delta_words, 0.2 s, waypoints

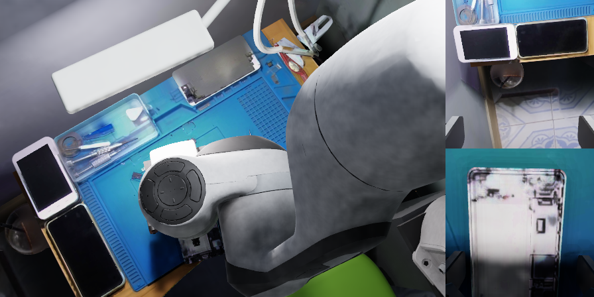R -43 839 70, 2 100 0, 97 -2 26, 85. L -301 545 58, -1 100 -2, 43 -1 -90, 85. Camera 859, 0 98 22, 100 0 0

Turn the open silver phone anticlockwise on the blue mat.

R left 5 down 6 near 1 cw 1 tipleft 2
